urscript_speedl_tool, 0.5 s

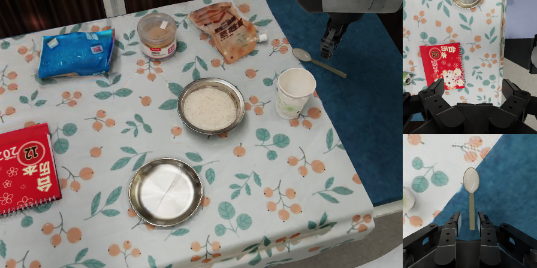R 285 741 635, 1 100 -1, 52 0 86, 26. L -292 505 256, -1 100 -1, 23 -1 -97, 85. Camera 814, 1 87 49, 100 -1 0

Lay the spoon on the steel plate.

speedl(in_tool([0.000, -0.001, 0.001, 0.00, 0.00, 0.00]), a=5) # right
rq_move(177) # right
speedl(in_tool([0.000, 0.000, 0.000, 0.00, 0.00, 0.00]), a=5) # left
rq_move(0) # left
